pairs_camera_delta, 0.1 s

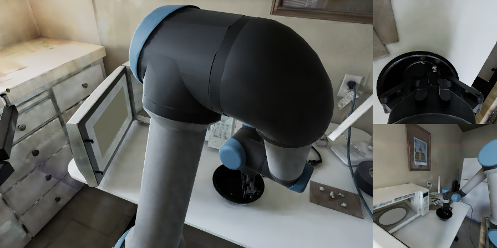R 212 239 843, 3 87 50, -1 50 -87, 20. Camera 728, 1 -80 -60

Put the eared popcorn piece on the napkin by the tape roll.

position x=+4 y=+4 z=+2 rotation rx=-0.3 ry=-0.1 rz=+0.2 grip=+1
